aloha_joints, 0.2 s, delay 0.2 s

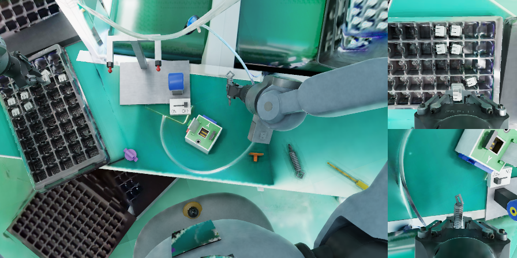R joints -129 -39 56 124 -25 -25 -27, 412 -212 84, 47 11 -88, 37 87 31, 16. L joints 141 61 -68 -56 123 -8 -54, 601 259 82, 1 -20 -98, 100 8 0, 17. Camera 154 -17 1129, 17 -6 -98, -33 -94 0
[2.453, 1.059, -1.192, -0.981, 2.154, -0.134, -0.949, 0.16, -2.244, -0.683, 0.973, 2.158, -0.430, -0.430, -0.468, 0.16]

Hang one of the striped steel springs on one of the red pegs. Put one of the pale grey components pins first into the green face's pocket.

[2.453, 1.059, -1.192, -0.981, 2.154, -0.134, -0.949, 0.08, -2.326, -0.543, 1.125, 2.216, -0.265, -0.476, -0.388, 0.01]
